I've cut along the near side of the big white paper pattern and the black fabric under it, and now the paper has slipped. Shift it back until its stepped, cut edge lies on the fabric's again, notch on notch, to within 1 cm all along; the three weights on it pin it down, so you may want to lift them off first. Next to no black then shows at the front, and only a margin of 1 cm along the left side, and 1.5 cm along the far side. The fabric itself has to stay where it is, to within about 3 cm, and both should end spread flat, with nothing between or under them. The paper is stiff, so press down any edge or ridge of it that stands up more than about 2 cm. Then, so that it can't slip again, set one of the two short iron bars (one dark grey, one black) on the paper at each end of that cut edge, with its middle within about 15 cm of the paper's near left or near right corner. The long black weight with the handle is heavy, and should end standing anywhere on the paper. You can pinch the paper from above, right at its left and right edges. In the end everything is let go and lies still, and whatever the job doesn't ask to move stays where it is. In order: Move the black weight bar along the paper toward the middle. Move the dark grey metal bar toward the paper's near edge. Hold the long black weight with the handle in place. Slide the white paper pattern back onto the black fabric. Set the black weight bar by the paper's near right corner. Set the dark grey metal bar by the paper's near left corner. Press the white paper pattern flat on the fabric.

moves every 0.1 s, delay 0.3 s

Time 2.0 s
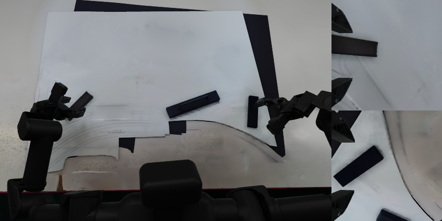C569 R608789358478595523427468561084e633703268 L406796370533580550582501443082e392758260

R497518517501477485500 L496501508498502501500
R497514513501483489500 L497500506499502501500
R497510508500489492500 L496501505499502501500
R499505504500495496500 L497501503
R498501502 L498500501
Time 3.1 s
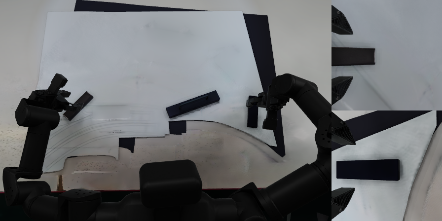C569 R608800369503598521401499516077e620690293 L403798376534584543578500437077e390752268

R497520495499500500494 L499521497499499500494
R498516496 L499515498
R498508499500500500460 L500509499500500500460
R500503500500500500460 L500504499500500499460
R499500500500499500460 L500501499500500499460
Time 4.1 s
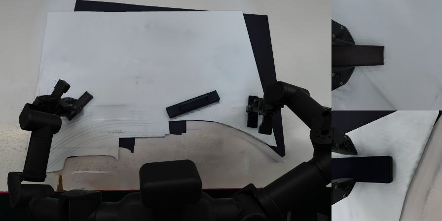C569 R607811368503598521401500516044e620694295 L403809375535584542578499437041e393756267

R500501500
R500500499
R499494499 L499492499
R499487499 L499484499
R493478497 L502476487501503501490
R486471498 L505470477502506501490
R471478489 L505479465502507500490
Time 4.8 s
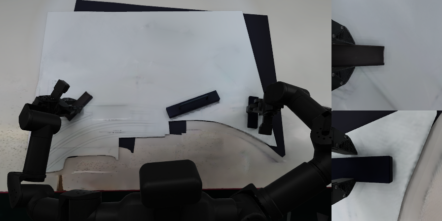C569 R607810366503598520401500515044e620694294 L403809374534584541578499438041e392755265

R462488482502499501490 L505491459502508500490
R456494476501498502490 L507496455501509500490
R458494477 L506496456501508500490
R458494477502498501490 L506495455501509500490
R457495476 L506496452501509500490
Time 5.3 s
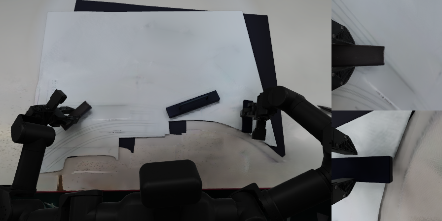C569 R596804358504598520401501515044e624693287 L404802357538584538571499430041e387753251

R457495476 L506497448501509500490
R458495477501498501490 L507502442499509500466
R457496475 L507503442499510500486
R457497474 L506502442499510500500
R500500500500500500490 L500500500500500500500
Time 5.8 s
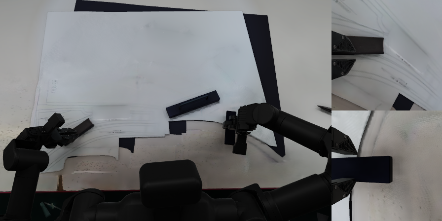C569 R576804344503598520401500514044e627694284 L407801333544583533559500419007e389752229

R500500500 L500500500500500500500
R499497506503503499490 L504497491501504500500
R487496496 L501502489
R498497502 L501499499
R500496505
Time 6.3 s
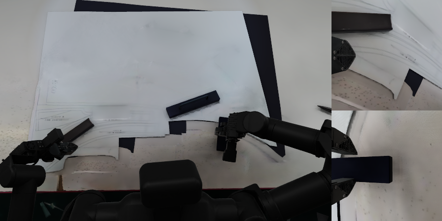C569 R567805338504598520401501514044e626695285 L408801319547584528551500414000e392751218

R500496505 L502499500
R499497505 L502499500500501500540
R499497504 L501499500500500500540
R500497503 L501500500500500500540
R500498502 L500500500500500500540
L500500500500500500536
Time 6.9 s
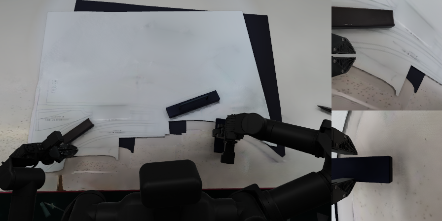C569 R565804337503598520401500513044e626695285 L409801318547584528551500414018e393751216

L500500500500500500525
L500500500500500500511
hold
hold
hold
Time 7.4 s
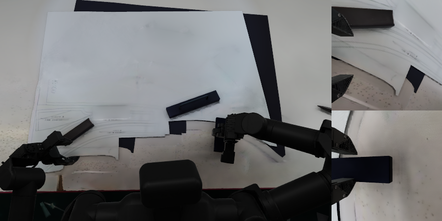C569 R565804337503598520401500513044e626695285 L409801318547584528551500414072e393751216

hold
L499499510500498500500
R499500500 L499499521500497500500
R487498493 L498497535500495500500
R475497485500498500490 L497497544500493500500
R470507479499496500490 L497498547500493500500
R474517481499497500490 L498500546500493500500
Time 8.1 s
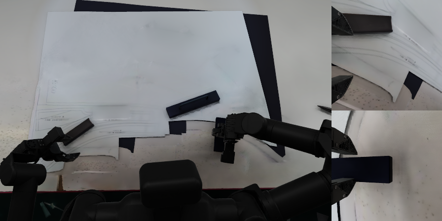C569 R565804337503598521401500513044e626695285 L408801322546584529553500415075e392751219

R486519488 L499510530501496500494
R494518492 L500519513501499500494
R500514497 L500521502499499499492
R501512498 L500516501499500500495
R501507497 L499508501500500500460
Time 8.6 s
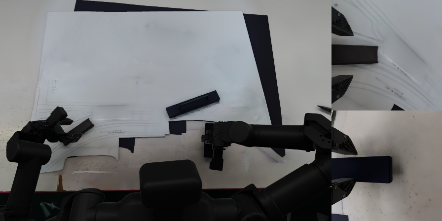C569 R554808332502598521401500510044e621695293 L407804343542584535562501422072e387752237

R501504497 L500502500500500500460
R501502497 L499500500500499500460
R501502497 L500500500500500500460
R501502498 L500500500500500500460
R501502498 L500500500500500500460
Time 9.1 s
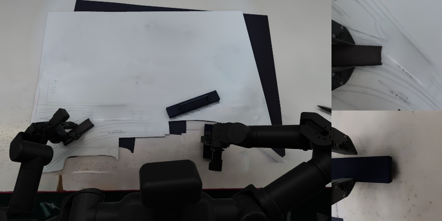C569 R554811332502598521401500510044e620696295 L407809343543584534563500422041e388753238

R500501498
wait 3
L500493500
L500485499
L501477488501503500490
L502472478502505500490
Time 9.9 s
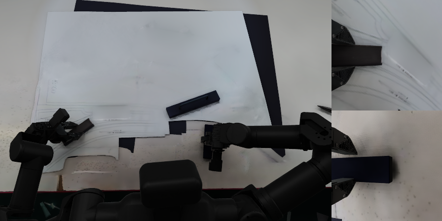C569 R554811331502598521401500510044e620697295 L407809343542584534563500422041e388753237

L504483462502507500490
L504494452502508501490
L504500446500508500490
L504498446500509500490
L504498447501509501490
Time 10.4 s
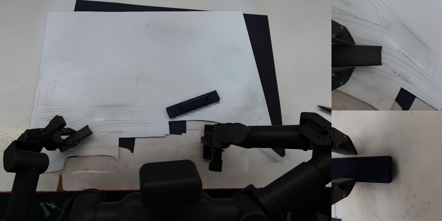C569 R554811331502598521401500510044e620697295 L409802330545584530556499417041e389751227

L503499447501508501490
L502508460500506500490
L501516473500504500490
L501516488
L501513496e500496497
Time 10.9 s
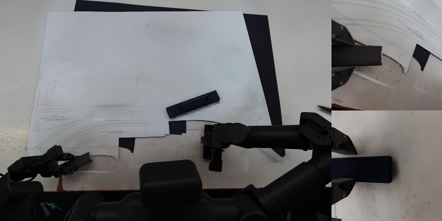C569 R554811331502598521401500510044e620697295 L411803302550584523543499410041e399749205

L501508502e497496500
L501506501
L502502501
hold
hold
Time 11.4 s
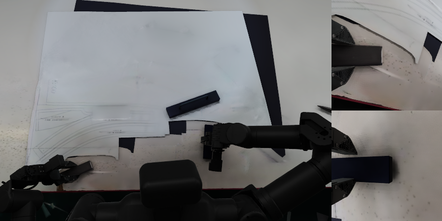C569 R554811331502598521401500510044e620697295 L410810297550584522541499409041e402747201

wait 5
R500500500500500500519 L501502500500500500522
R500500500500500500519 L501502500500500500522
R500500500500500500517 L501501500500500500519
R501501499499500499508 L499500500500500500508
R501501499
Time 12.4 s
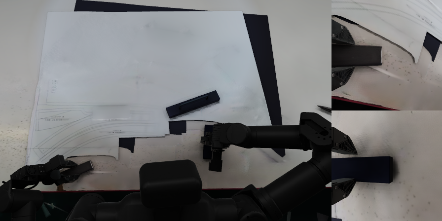C569 R554811331502598521401500510050e620697295 L411810297550584522540500408048e402747201

hold
R501501499
hold
R501489500 L499487501
R500477500500501501500 L498475501500499500500
R492464516501509508500 L480469508500488501500
R487459528501516514500 L463470514500478501500
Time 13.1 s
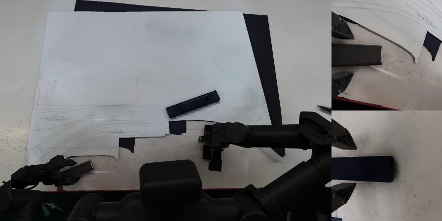C569 R554811331503598521401500510062e619696296 L411811297550584522540500408062e402747201

R484465541502521518495 L451479520500472501495
R483474544501524520495 L445488522500469501495
R485481544501525520492 L443495522500468501492
R485486543500525520494 L442499522499467501495
R484492541499525520493 L443504523499468501494
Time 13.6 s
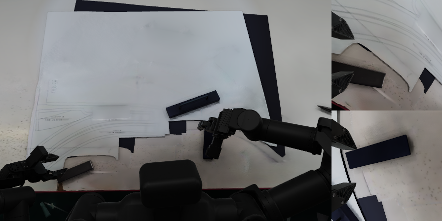C569 R549796339490597520406484530061e624695288 L397798302542584533564499423061e402748201

R484496541500525520495 L445507523499469501500
R485499536500522518494 L449510521499471500494
R487501533499520517500 L453510521500473500500
R490501525499515512500 L466507516500480500500
R494502516499510507500 L479504512500488500500
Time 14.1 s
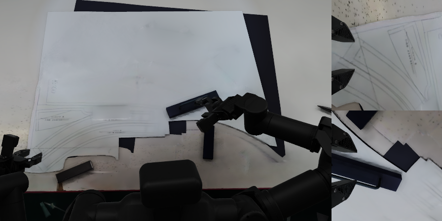C569 R540789364464587534447451569051e624699289 L364800315511586549598499479051e397754215

R496501507500504504500 L490502506500494500500
R499501502 L498500502
hold
hold
hold
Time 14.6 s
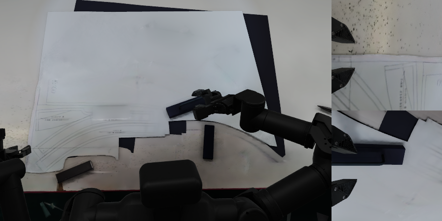C569 R536789374457581541470445578048e622702293 L351803320498587550600499506048e395759226

R499508500500500500495 L501506498500500501494
R498516500500500500495 L502511496500500501494
R496522504499500499491 L504515494500500499491
R496524509499500499493 L503515494500500499494
R495520509499500500492 L502514494500499500493
R496517506499500500495 L502513494
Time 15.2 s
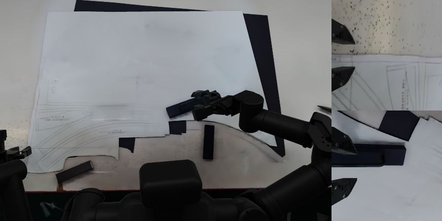C569 R536793375457580541471444578044e621703294 L351806320497586550600500506042e396760226

R497509503500500500462 L502507497499500500463
R499503500500500500464 L501503498499500500465
R500500500500500500476 L500501499500500500477
R499499501500500500492 L501501499500500500492
R499498501500500500492 L501501499500500500492
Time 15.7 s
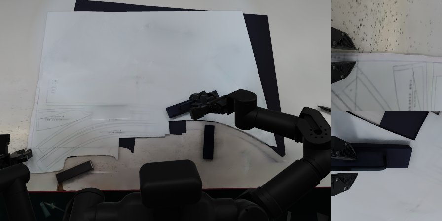C569 R534801378458581541470445578017e617705299 L352811318497586550600500507017e399762224

R499498501500500500492 L501501499500500500492
R498496502 L501500499
R498493504 L501499499
R497489505 L500499500
R496486506 L500499500
R495483508 L500498500
R494480511503499501492 L500497500
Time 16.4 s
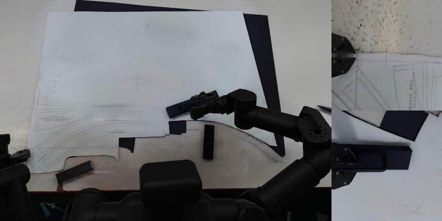C569 R534801378458582540470447579010e617705300 L352810318496586550600500507009e399762224

R492477512504499502492 L500497501
R491474514504500502492 L500497501
R491472514505500502492 L500497501
R490469514506499503492 L500497501
R489467514506498503492 L500497501
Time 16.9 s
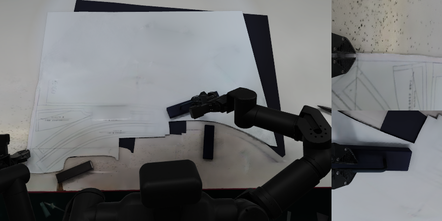C569 R535801377460584537470450581009e617704300 L352810317496586550600500507009e399762224

R490467514506498503492 L500496501
R489468514506499503492 L500496501
R489469514506499503492 L500497501
R489472514506499503492 L500498501
R491474514506499503492 L500498501
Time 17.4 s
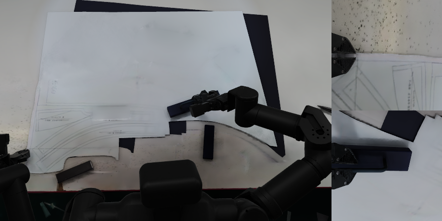C569 R536798377460584536469450581009e617703299 L352809317496586550600500507009e399762224

R491475514506499503492 L500498501
R491475514506499503492
R490476513506499503492
R490476513506499502492
R490476514506499502492
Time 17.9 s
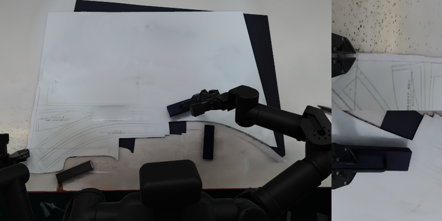C569 R535796377460584537470450581009e618703299 L352809317496586550600500507009e399761224

R490475514506499503492
R490476514506499503492
R490476514506499503492
R490476514506499503492 L504500504500501500492
R490476514506499503492 L507500508
R490476514506499503492 L511500513500502500492
R490476514506499503492 L513500516500503500492
R490476514506499503492 L515500518500503500492
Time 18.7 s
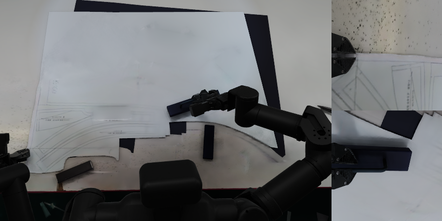C569 R535796377460584537470450581009e618703299 L352808318497586550600500507009e399761224

R490476514506499503492 L516500519500503500492
R490476514506499503492 L517499519501503500492
R490476514506499503492 L516499519501503500492
R490476514506499503492 L516500519
R490476514506499503492 L516500518500503500492
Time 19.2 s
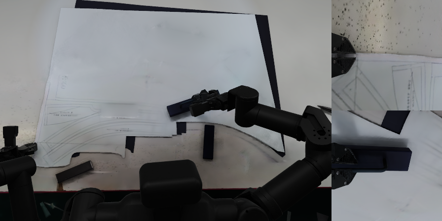C569 R535796377460584537470450581009e618703299 L360809326499587550600500502009e397762229

R490476514506499503492 L513499515
R490476514506499503492 L509499512
R490476514506499503492 L507499510500501500492
R490476514506499503492 L507499509
R490476514506499503492 L504500505
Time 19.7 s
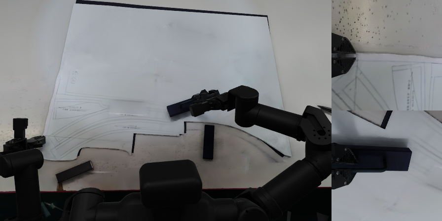C569 R535796377460584537470450581009e618703299 L367809333501587550600499498009e397764234

R490476514506499503492 L501500503
R490476514506499503492
R490476514506499503492
R490476514506499503492
R490476514506499503492
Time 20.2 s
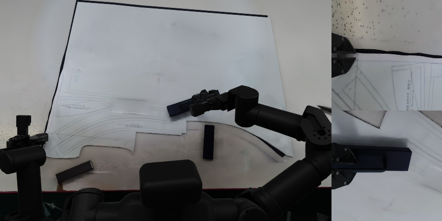C569 R535796377460584537470450581009e618703299 L369808336502587550600499497009e397764237

R490476514506499503492
R490476514506499503492
R490479514506499503492
R490482514506499503492
R490486514505499503492
R491489512505498502492
R491488512505498502492
R491487512505499503492
R492487512505499503492
R492487511505499502492
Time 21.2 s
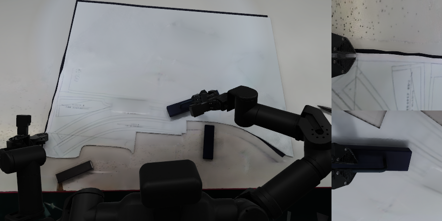C569 R535798377460584537470450581009e617703299 L369808336502587550600499497009e397764237

R492488511505499502492
R492488510505499502492
R494489508505499502492
R495489507505499502492
R497492504505499502492
